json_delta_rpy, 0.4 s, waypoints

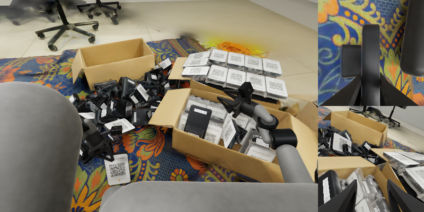R 551 -206 302, 76 63 -14, 64 -70 31, 41. L 358 250 119, -33 -51 -79, -87 -17 47, 19. Base. Camera 64 61 738, 69 0 -72, 1 -100 2

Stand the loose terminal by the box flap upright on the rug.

{"right": {"position": {"x": 0.1, "y": -0.3, "z": 0.2}, "grip": 0.47}, "left": {"position": {"x": -1.3, "y": -0.6, "z": -0.3}, "rotation": {"roll": 0.0, "pitch": 0.2, "yaw": -0.1}, "grip": 0.06}}
